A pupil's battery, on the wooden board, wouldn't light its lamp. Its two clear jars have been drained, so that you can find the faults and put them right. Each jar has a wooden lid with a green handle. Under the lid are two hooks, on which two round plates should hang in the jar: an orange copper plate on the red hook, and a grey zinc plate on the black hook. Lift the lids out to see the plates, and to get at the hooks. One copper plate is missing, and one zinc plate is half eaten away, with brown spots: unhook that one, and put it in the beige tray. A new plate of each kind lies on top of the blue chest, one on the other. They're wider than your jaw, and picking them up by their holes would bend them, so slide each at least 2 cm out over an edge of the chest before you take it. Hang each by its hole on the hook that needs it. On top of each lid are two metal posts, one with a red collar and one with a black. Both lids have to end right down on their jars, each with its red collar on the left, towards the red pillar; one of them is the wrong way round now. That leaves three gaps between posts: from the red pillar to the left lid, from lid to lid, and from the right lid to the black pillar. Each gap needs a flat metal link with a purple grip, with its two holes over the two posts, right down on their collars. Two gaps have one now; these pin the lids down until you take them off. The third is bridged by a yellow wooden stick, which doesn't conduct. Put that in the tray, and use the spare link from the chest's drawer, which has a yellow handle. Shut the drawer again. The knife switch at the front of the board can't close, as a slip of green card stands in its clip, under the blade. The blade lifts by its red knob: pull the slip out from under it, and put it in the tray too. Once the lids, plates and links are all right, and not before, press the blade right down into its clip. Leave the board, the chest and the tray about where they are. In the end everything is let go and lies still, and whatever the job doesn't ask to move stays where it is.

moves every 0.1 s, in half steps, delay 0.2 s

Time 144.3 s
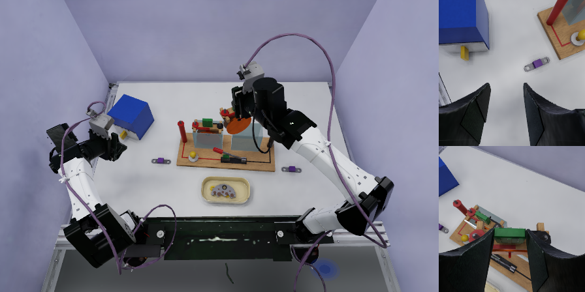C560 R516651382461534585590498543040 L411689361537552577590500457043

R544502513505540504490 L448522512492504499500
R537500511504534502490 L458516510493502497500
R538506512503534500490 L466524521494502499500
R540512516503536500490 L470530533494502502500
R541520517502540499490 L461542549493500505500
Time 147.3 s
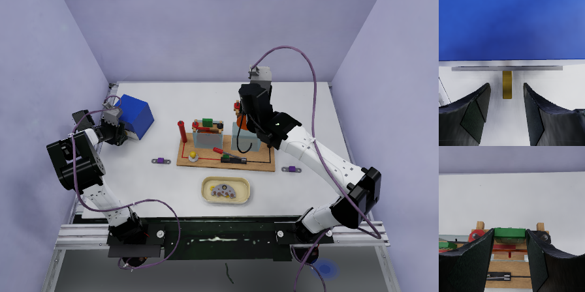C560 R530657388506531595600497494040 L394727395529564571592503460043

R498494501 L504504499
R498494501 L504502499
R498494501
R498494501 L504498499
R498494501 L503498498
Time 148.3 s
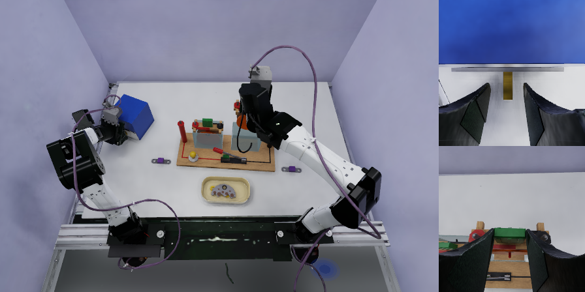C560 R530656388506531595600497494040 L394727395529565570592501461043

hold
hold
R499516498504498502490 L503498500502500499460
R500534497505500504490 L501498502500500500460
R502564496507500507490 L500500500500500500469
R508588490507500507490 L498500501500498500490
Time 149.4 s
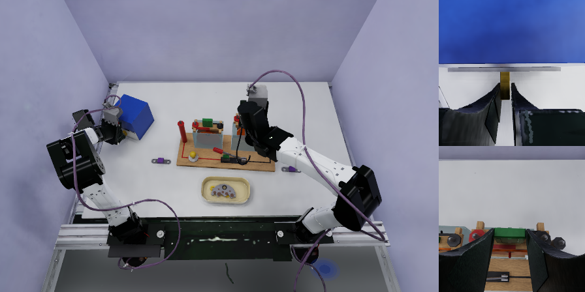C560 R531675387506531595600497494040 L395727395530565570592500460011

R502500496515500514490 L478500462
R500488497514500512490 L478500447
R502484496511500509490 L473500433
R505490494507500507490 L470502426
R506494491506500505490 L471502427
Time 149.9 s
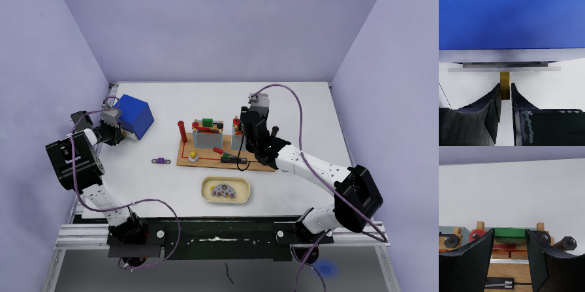C560 R530680387505526596600502494040 L394727393531564570591500459011

R508498490 L473502431
R507498493 L480502443
R504496495 L482502449
R500496500 L485500454
L485500454
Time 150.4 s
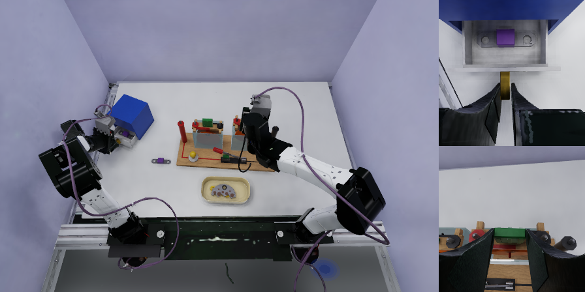C560 R531679386504524597600505494040 L390727384531564570591500459011

L486500456
R502504499 L488500459
R502504499 L490500461
L490500461
L490500461
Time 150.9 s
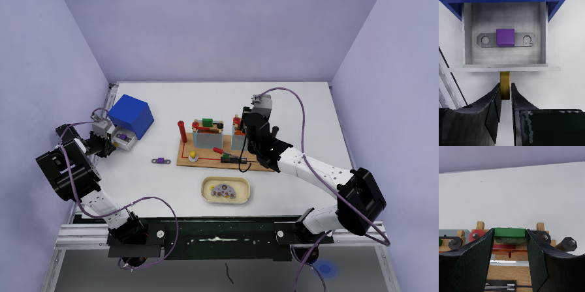C560 R531678386504523597600506495040 L388727380531564570591500459011

L493500466
L495500472
L497500475
L497500478
L497500478
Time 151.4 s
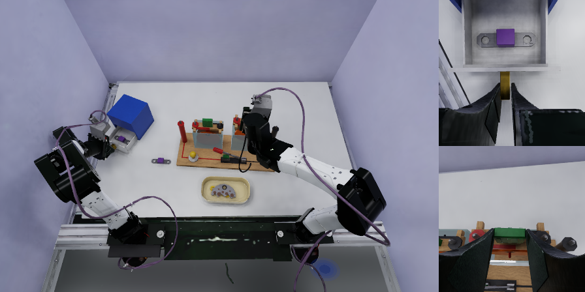C560 R531678386504523597600506495040 L387727378531564570591500459011

L497500478
L499500481
L501500487
L504500492
L504500495
L503500498
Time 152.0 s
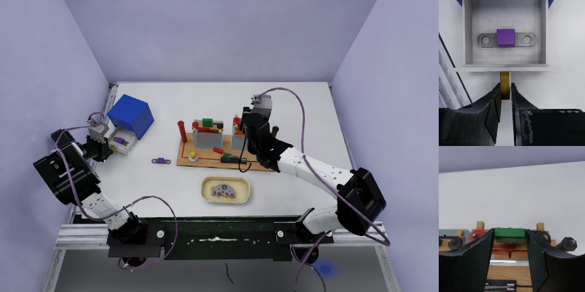C560 R531678386504523597600506495040 L386727376531564571591501460011

hold
hold
hold
hold
hold
hold
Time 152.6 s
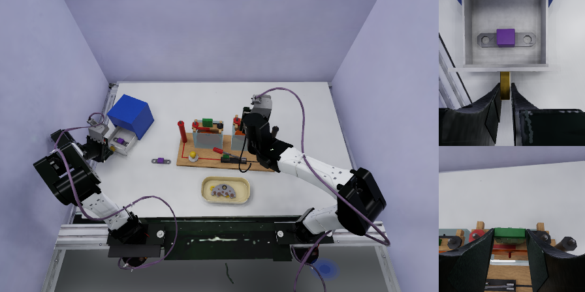C560 R531679386504523597600506495040 L386727375530564570592501460011

hold
R497510502498500497490 L502500499500498500526
R493522505495500496490 L500500500500498500526
R493534507493500493490 L500500500500500500523
R491544509491500491490 L498504504
R490552510490500490490 L498490504502504503500
R490554510488500489490 L496470505503504505500
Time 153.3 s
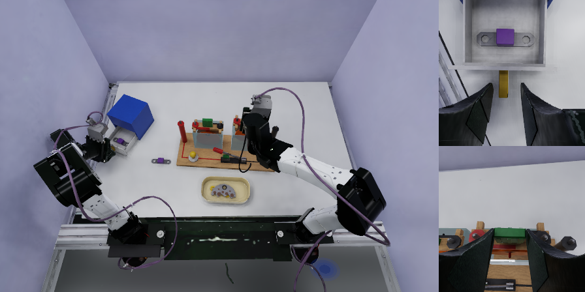C560 R531679386504524597600505495040 L386726374530565570593498462036

R490552510489500491490 L497442507501504504500
R491548509490500490490 L495414513503504508500
R493544507491500491490 L496398539500506510500
R493540507491500491490 L506402554495506511500
R495532506494500495490 L509436545492506506500
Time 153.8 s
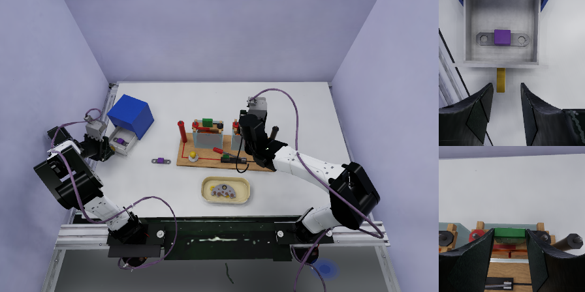C560 R530686387505528596600500494040 L386720374530566569593497462036

R493526505494500495490 L516460540486502505500
R495522503 L515478536481498504500
R495520503 L515506543480498507500
R495520503 L516528550483500507500
R495520503 L507538534487498506500
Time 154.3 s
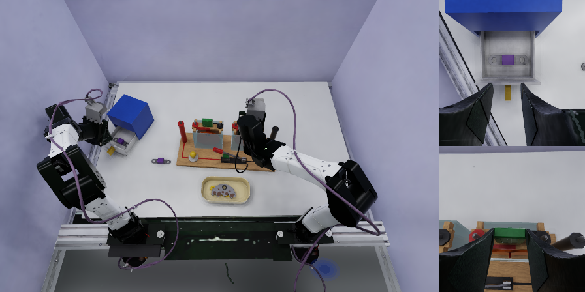C560 R530688387506529595600499494040 L389707383529570565591500460036

R495518503 L496546525492496506500
R497512502 L490536527499496506500
R497506502 L489534530503500508500
R498506501 L495542528503502505500
R498506501 L497546524
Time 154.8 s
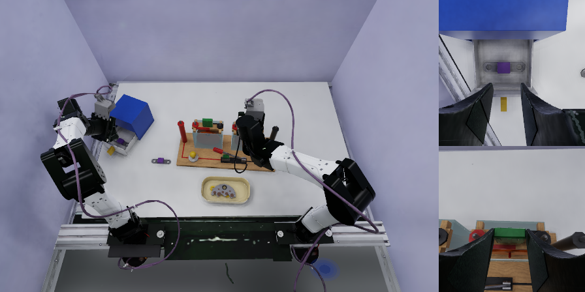C560 R530689388506530595600498494040 L392711386527576560592499461036

R499506498 L497542520
R499506498 L497536520
R500506500 L498534521
R500506500 L499534520
R500506500 L498534518
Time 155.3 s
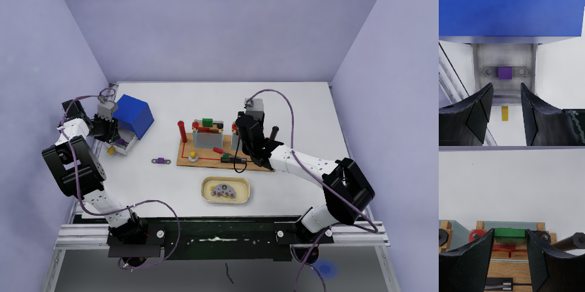C560 R530689388506530595600498494040 L392716388526576560592499461036

R499504498 L497530517
R499506498 L496524515
R499506498 L495520513
R500506500 L496518512
R499504498 L498518511
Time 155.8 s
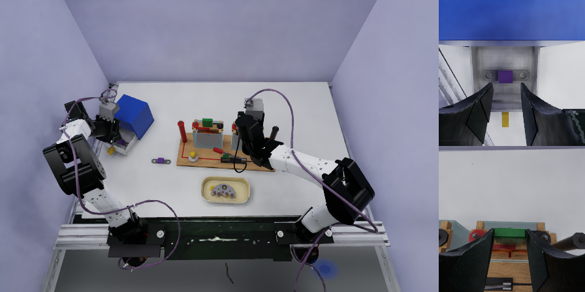C560 R530689388507531595600498494040 L393718389526576560592499461036

R499504498 L499518508
R499504498 L499512506
R499504498 L498504504
R499504498 L498498504
R500504500
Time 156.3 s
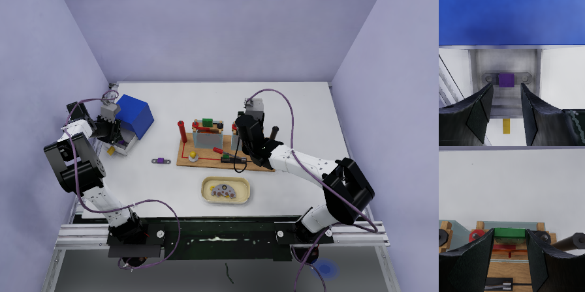C560 R530689388507531595600498494040 L393721390526576560592500460036

R500504500
R500504500
R500504500
R500506500500500500516 L502510503
R499504498500500500516 L504522509
R499504498500498500515 L504534509
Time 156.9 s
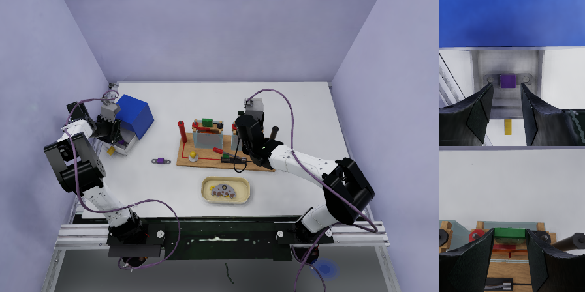C560 R530689388507531595600497494040 L392721390526575560592500460036

R503492498 L505544507
R507474483 L502540503
R509462467 L500532503
R510448444 L496518505
R514438429 L498508504
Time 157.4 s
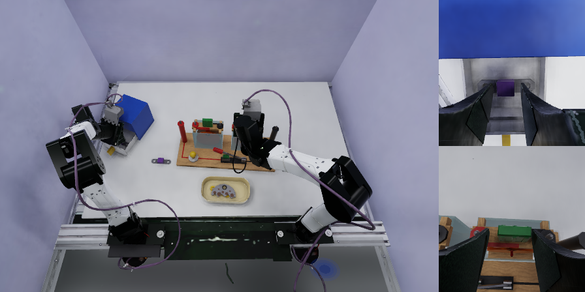C560 R528691388505532595600496496055 L393727391527576559591500459036

R531460432497508502500 L500504503
R550488443491510501500
R577524456484514499500
R592550460480514499500 L502504499
R600570462476512497500
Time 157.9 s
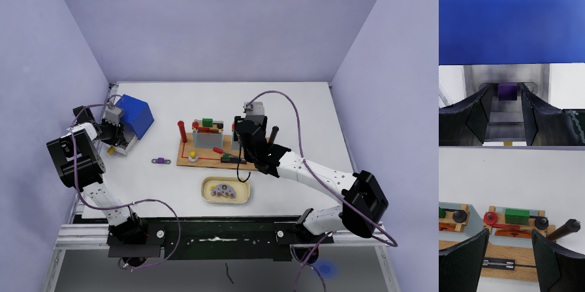C560 R528682377500531595600498500055 L393728392526575560591502459036

R599578460473510500484
R591576458472506502484
R585576457473504504488
R568564465478502503500
R565564464478502503500
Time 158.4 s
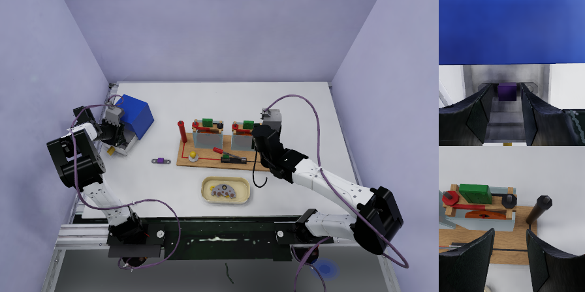C560 R543691371505542590600497495040 L393729392526575560591501459036

R564564462477500502500
R578574458474502501500
R566562461477500499500
R563562461477498499500
R563566461476496500500
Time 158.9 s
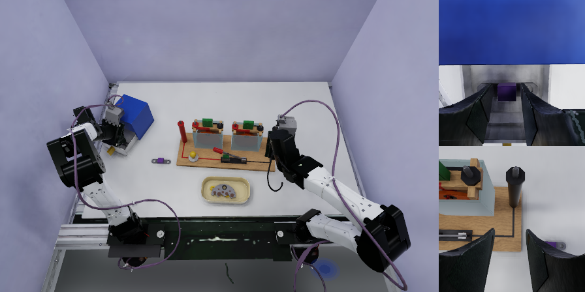C560 R556700366506553585600500493040 L393729392526575560591501460036

R574574456473498500500
R562564459477498499500
R553562460477494499500
R547558462478494501500
R551560462478496501500
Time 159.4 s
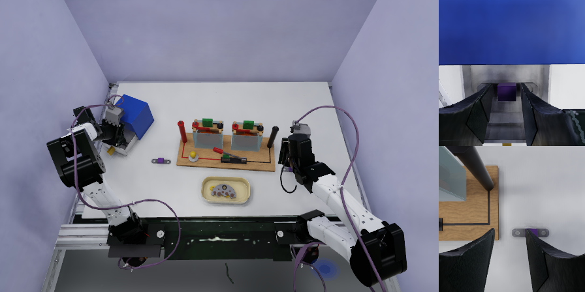C560 R568708361506562578600500492040 L393729392526575560591501460036

R539550465483496500500
R523548474487494499500
R515546480490494500500
R516546484490496500500
R518540490494500499500
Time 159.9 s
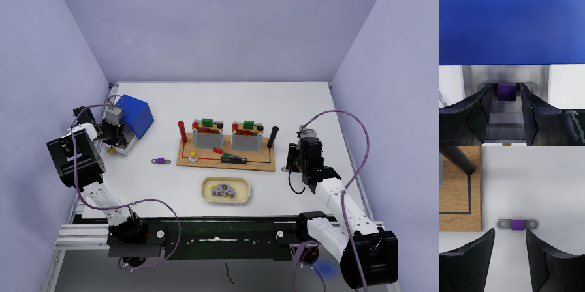C560 R575715357505569573600501493040 L393729392526575560591501460036

R515532497
R512530499
R510528503
R510530503
R510528503
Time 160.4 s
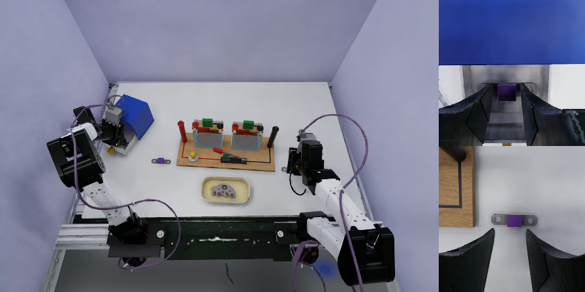C560 R577720356503571570600500495040 L393729392526575560591501460036

R508522501
R510514500
R510510500
R510512498
R509512496
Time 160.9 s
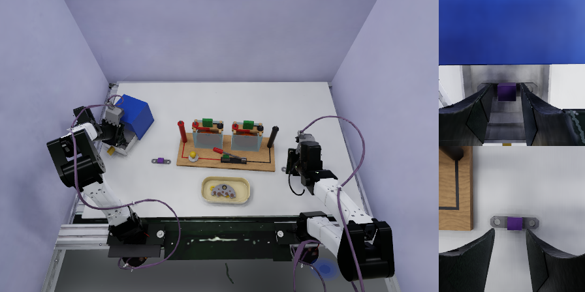C560 R577723357503571570600500495040 L393729392526575560591501460036

R509512496
R508512494
R506506498
hold
hold
